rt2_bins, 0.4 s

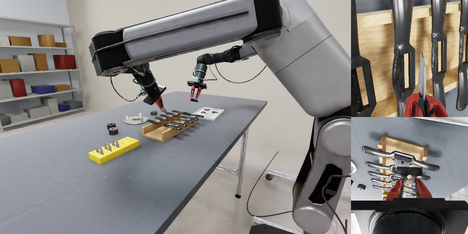R 357 -198 136, 2 53 -85, -98 -15 -12, 22. L 411 43 131, -1 -59 -81, -20 -79 58, 1. Camera -85 760 353, 48 -82 -30, -86 -51 0

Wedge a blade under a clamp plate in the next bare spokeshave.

0 143 163 120 171 134 80 240 114 58 117 85 130 118 255
